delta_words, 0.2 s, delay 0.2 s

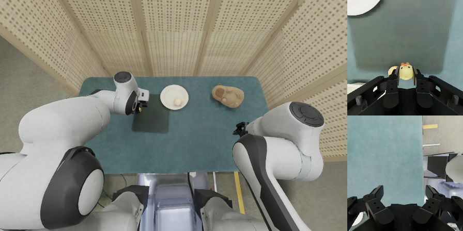R 294 588 107, -1 100 -2, -7 -3 -100, 85. L -203 777 359, -3 100 3, -1 3 -100, 25. Camera 880, 3 93 38, 100 -3 0

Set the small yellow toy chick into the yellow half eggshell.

L left 27 down 16 away 24 tipnear 2 cw 1 tipright 2 close 25
